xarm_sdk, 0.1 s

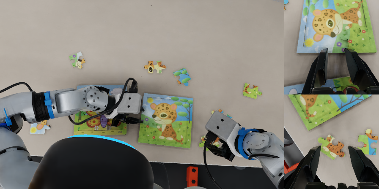R 178 -221 32, 19 38 -91, 89 -46 -1, 50. L 216 -17 14, 2 -74 -67, -100 -3 1, 29. Camera 64 -44 672, 31 4 -95, 14 -99 0
right.set_servo_cartesian([178.2, -220.7, 31.6, -179.5, -24.8, 62.5])
right.set_gripper_position(517)
left.set_servo_cartesian([216.2, -16.8, 14.5, 179.5, -47.8, -88.2])
left.set_gripper_position(301)

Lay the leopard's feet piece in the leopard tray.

right.set_servo_cartesian([178.3, -224.0, 31.2, -179.7, -26.9, 74.2])
right.set_gripper_position(513)
left.set_servo_cartesian([211.5, -11.1, 5.0, 177.5, -45.9, -86.2])
left.set_gripper_position(313)
